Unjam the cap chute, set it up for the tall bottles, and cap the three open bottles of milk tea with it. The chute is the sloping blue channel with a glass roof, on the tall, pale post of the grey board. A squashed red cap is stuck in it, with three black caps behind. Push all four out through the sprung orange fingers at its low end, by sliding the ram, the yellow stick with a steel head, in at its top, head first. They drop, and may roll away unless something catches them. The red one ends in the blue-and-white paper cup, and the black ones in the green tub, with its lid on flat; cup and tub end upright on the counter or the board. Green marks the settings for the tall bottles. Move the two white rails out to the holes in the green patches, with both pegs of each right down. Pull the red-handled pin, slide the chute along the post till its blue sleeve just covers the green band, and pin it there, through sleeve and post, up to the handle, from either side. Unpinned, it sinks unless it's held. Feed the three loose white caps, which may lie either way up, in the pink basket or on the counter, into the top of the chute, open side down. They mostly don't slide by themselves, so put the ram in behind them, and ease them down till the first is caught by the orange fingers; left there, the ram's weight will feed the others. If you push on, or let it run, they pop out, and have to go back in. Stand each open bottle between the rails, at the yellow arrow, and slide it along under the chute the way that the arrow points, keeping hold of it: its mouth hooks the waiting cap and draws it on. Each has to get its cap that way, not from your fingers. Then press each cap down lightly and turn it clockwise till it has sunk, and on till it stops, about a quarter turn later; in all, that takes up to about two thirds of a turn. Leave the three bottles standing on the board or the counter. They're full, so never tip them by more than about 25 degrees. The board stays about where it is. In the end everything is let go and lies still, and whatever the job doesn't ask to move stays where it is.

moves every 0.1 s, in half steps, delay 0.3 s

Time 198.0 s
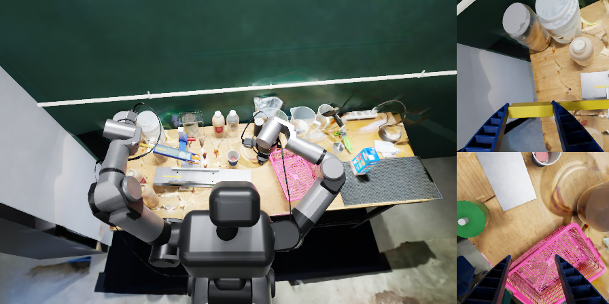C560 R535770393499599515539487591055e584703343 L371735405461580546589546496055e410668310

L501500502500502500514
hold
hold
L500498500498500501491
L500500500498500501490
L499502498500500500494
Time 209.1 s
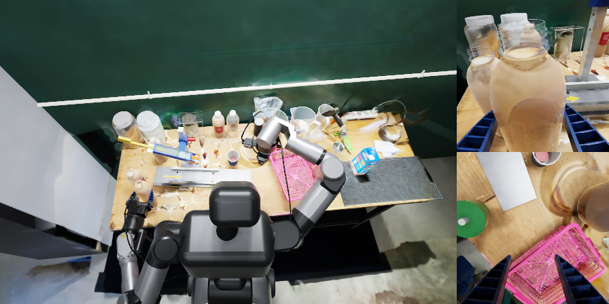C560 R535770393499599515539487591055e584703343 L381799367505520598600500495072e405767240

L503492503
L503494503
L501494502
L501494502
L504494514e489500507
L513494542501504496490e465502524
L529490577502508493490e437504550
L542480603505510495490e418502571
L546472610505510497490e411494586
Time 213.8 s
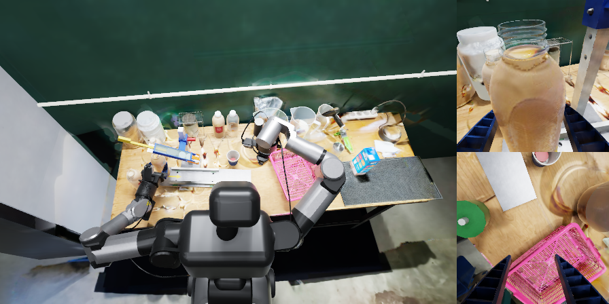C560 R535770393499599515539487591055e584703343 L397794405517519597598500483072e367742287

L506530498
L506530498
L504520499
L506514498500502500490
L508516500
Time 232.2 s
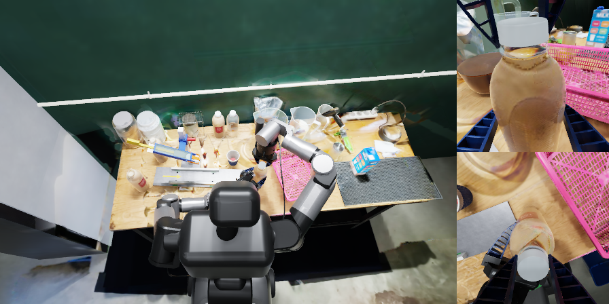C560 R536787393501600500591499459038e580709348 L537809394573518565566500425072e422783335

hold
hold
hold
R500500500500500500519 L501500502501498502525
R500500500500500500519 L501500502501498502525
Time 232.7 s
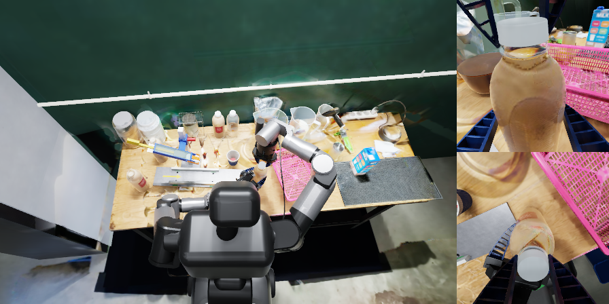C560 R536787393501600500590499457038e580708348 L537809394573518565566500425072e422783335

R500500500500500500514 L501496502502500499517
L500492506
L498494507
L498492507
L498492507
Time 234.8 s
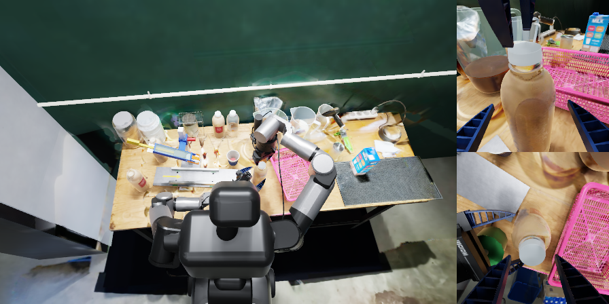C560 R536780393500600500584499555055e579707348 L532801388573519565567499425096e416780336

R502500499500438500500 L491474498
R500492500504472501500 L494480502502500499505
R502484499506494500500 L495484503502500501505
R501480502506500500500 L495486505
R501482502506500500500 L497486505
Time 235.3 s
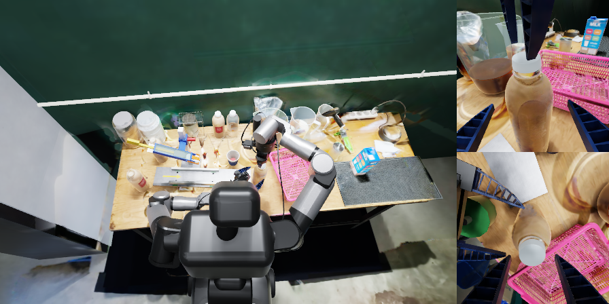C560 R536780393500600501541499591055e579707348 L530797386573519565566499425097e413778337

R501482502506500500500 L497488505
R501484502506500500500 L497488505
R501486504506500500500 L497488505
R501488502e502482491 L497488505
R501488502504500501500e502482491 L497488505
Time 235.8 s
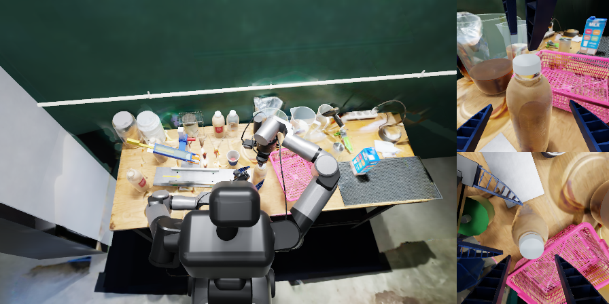C560 R536776393500600505540495591055e581705346 L529796386573520565566499425100e412777338

R502488501 L497488505
R502490501504500499500 L497488505
R501492502 L497490505
R501492502504500499500 L498490507
R502492499 L498490507
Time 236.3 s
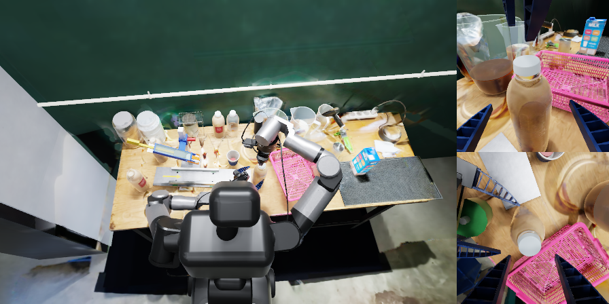C560 R536773393500600509540492591055e582702344 L529795385573520565566499425100e412777338

R502492499504500501500 L497490505
R501492502 L497488505
R501492502 L497490505
R501492502504498499500 L498490507
R501490502 L498490507
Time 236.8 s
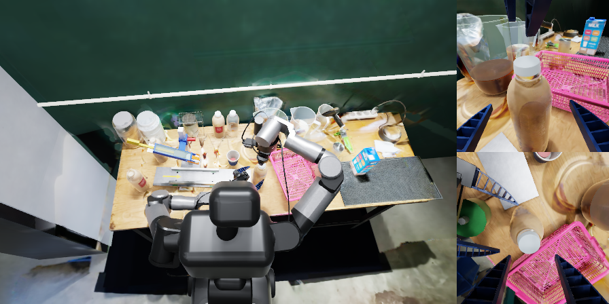C560 R536772393500599511541490591055e582701343 L528795385573520565566499425100e411777338

R501490502 L497488505
R501492502502500501500 L497488505
R500494500 L498490507
L498490507
L500490506
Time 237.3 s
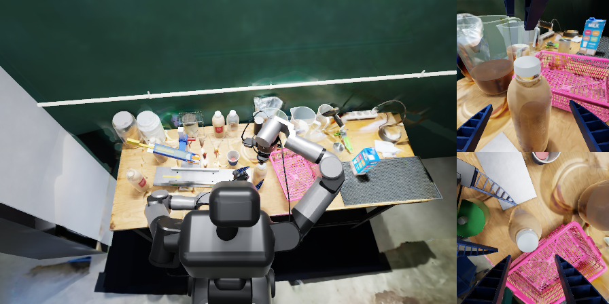C560 R536770393500599513540488591055e583700342 L528794385573520565566499425100e411776338

L500490506
L500490506
L500490506
L500490506
L499494504
L499496504
hold
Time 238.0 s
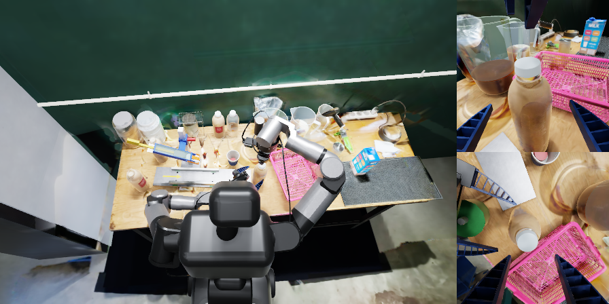C560 R536769393499599514540487591055e583700342 L528794385573520565566500425100e411776338

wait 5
L482502509498494499500e489504490
L431512529492482494500e459506471
L365530546485466490500e423504444
L311542550481454491500e400496419
L280542536481450492500e389482401
L270534515484452494500e391464394
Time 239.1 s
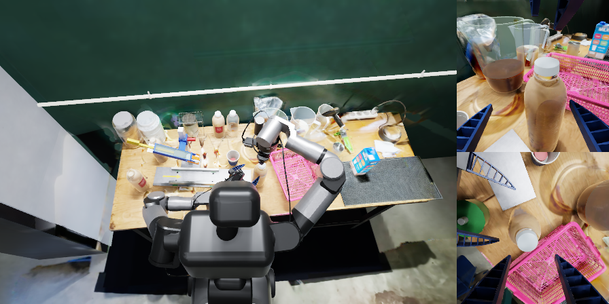C560 R536769393499599514540487591055e583700342 L518794390568519571573495432100e405776334

L285524493489456497500e403448398
L320512477492464500500e425442412
L371506472494476502500e447446433
L423502481496486501500e471464460
L470504489496494501500e490486484
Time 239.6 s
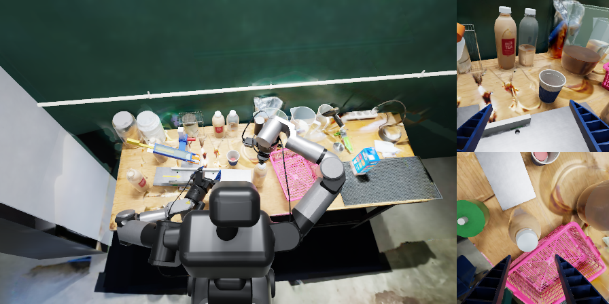C560 R536769393499599514540487591055e583700342 L464801396536525590593483468100e381769312

L495502495
hold
hold
hold
L467514500498490501500e497498488
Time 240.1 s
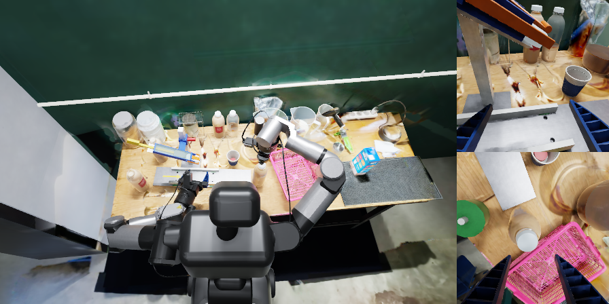C560 R536769393499599514540487591055e583700342 L451801393527528592596483477100e374762303

L385540497495466503500e489486466
L290562481492440508500e479470444
L234562450493426512500e475456430
L234538426498430515500e478450433
L282512419502444516500e484452446
L364498441504466514500e491468467
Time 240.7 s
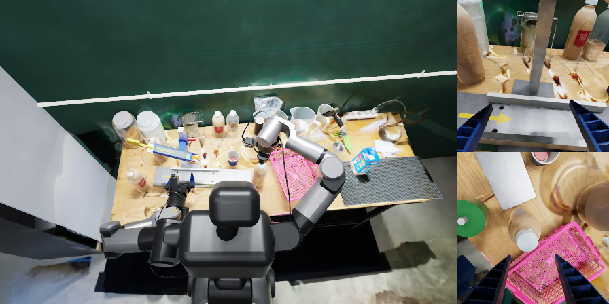C560 R536769393499599514540487591055e583700342 L420809390497531595599485508100e371758296

L448498475502488506500e497488488
L488498495
hold
hold
hold
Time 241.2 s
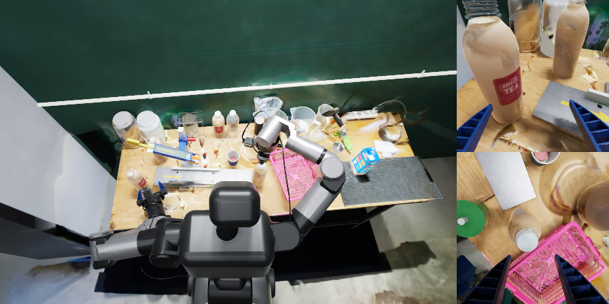C560 R536769393499599514540487591055e583700342 L382812377462528588591494541100e368750286

hold
L471490499503496505500e499492496
L417468499510492516500e494472493
L406462498511492520500e492466494
L450480497506496513500e495482497
L489496499
hold
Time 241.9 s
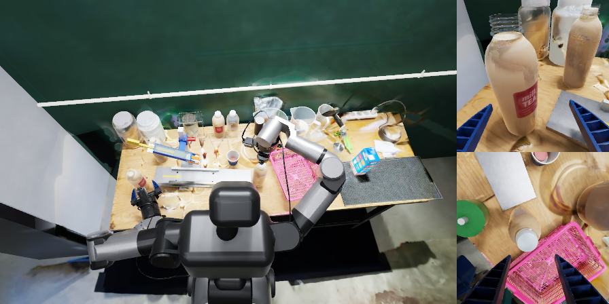C560 R536769393499599514540487591055e583700342 L372807377458521588590497544100e367747286

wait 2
L486508526e501508510
L462518574e503522526
L455514586e504526530
L474498550e502512516
L493498514
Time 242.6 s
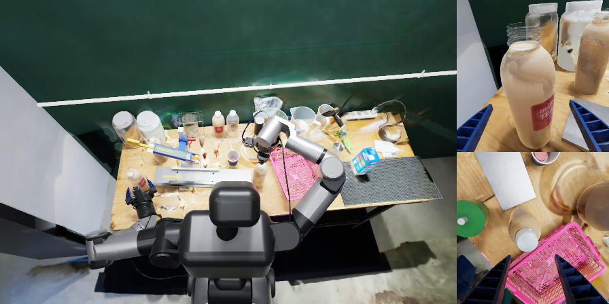C560 R536769393499599514540487591055e583700342 L366808381456519588589500545100e367746286

hold
hold
hold
L502500499498500501460
L500500500498500501460
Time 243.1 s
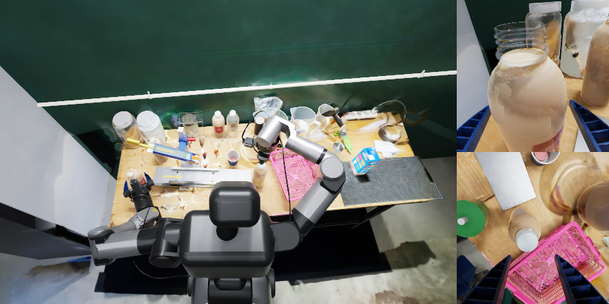C560 R536769393499599514540487591055e583700342 L361809390456518588589500545100e368749290

L500498500500500500471
L500498500500500500486
L500500500500500500486
L500500500500500500486
hold
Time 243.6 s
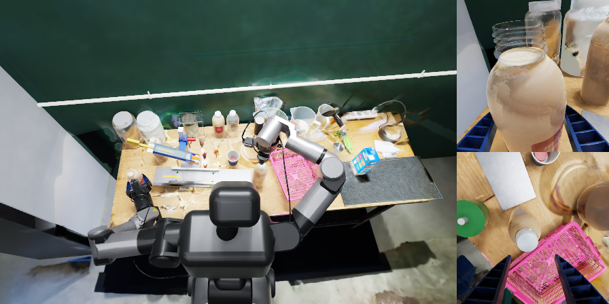C560 R536769393499599514540487591055e583700342 L362809389456519588589500545072e367747290

hold
L500454500
L500408500
L500420508
L501464510505502503490
L501494502
L499490504
L499488504
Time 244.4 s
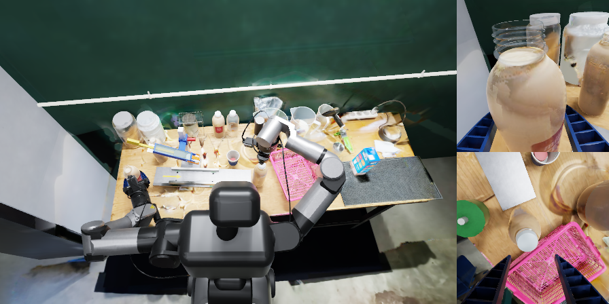C560 R536769393499599514540487591055e583700342 L362799389456520587589500545072e366737292

L499488504
L499488504
L499488504
L510484514506506500490e501498504
L539476537510520499490e501496510
L576470561512538497490e499490521
L604464572512552499490e501482527
L614468565507558502490e501478529
L607482546501554504490e501476527
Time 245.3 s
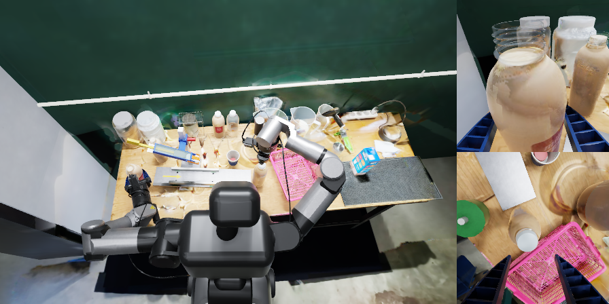C560 R536769393499599514540487591055e583700342 L367797393466518592593497535072e366736293

L590492528496548507490e502478522
L566500516494536508490e502480516
L534500510497520505490e501488512
L512496507501508502490e502494506
L501494504
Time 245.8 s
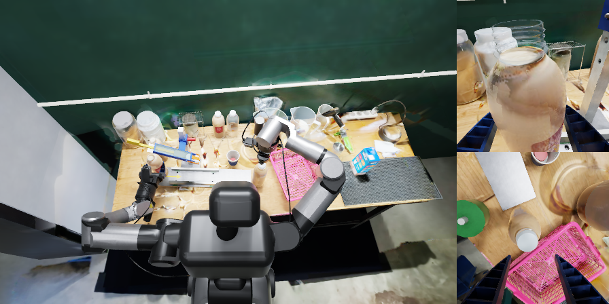C560 R536769393499599514540487591055e583700342 L394794405511518598599498489072e366731299

L501494504
L501494504
L501492504
L501492504
L499494504
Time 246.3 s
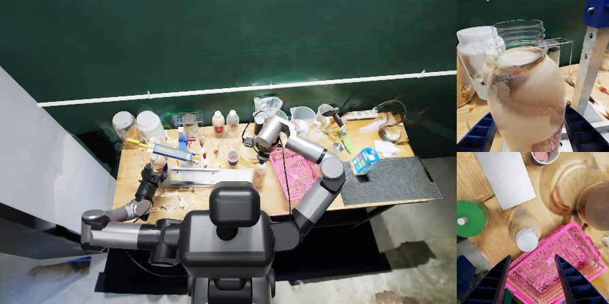C560 R536769393499599514540487591055e583700342 L397794405517519597598500482072e366730300

L499494504
L501494504
L503494503
L501494504
L503506503
L507516502
L507524502500502500490
L507522504
L505522505
L509522504502502501490
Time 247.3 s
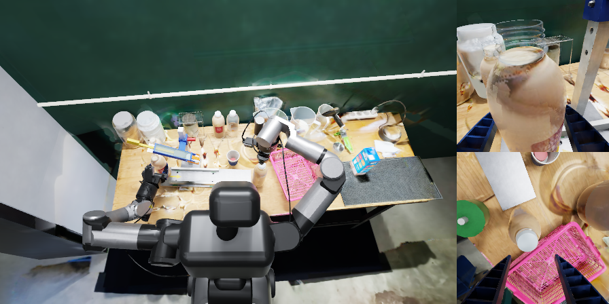C560 R536769393499599514540487591055e583700342 L398797405518519597598500482072e366733300

L505514505
L507508504
L511508503
L519508503504504499490
L526504504504506499490
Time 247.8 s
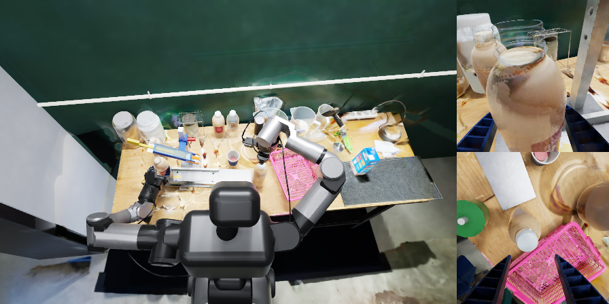C560 R536769393499599514540487591055e583700342 L399804405519520596598501481072e366739300

L522498505
L525496502502504499490
L529496501
L533496501499504498490
L533496501499506498490
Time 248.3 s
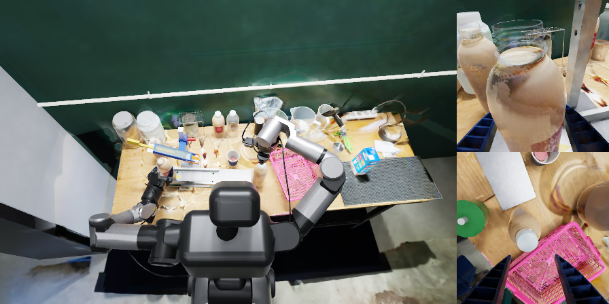C560 R536769393499599514540487591055e583700342 L403806405521519596598501478072e367743300

L533496501502506499490
L533496501502506499490
L531496500
L531496500499504498490
L533496501501506498490
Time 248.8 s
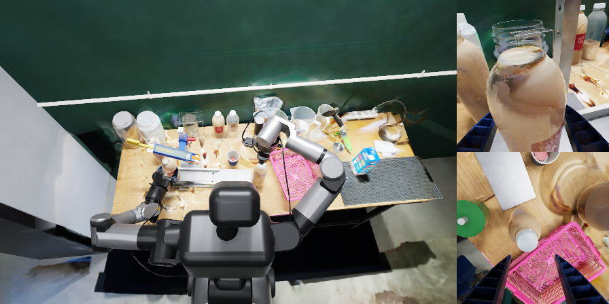C560 R536769393499599514540487591055e583700342 L411806405525519595597501474072e367744301

L535494501502506499490
L533496501
L533496501499504498490
L535496499501506498490
L531496500501506498490
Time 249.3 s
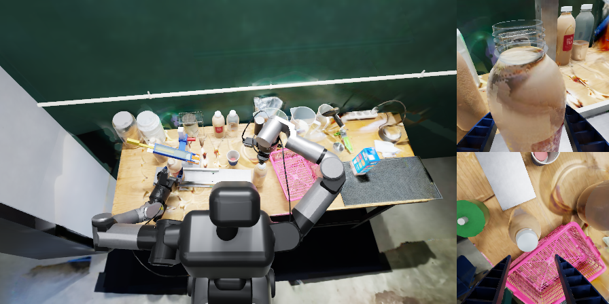C560 R536769393499599514540487591055e583700342 L418806404529519594595501470072e368746302

L531496500
L533496500500506500490
L537496499499506498490
L535496499501506498490
L535496499501506498490
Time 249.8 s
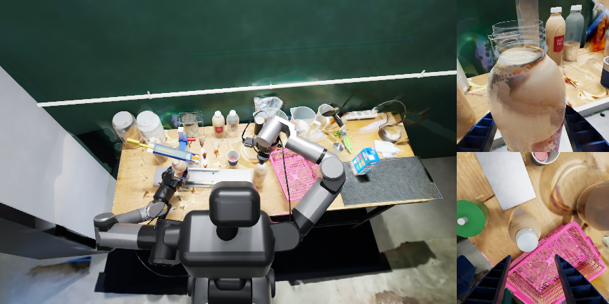C560 R536769393499599514540487591055e583700342 L425806404533519593594501466072e369748303

L533496500
L531496500500504500490
L523496500
L519496501499504498490
L523496500
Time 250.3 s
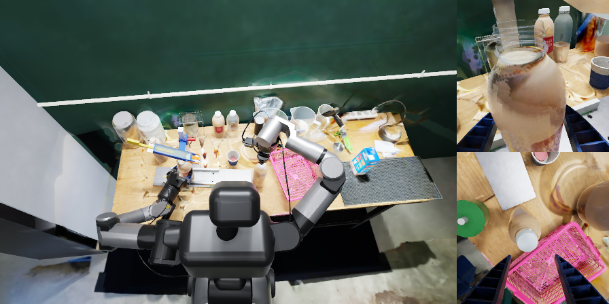C560 R536769393499599514540487591055e583700342 L432806403536519591593501463072e370751304

L525496500501504498490
L523496500
L519496501
L518496499500504500490
L518496499
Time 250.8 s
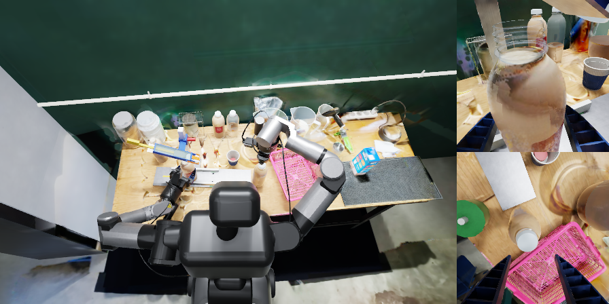C560 R536769393499599514540487591055e583700342 L436806403539519590592501460072e370752305

L516496500
L516496500
L516496500
L516496500501504498490
L515496500
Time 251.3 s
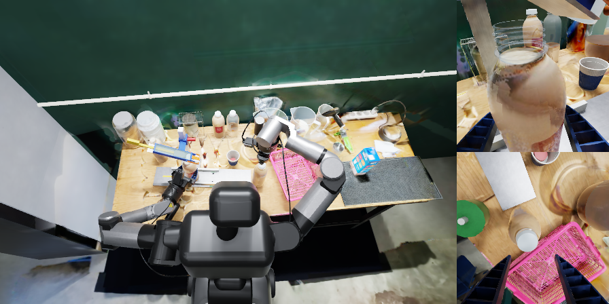C560 R536769393499599514540487591055e583700342 L439806403540519590591501459072e371753306

L513496501
L515496500
L516496500
L516496500499504498490
L515496500
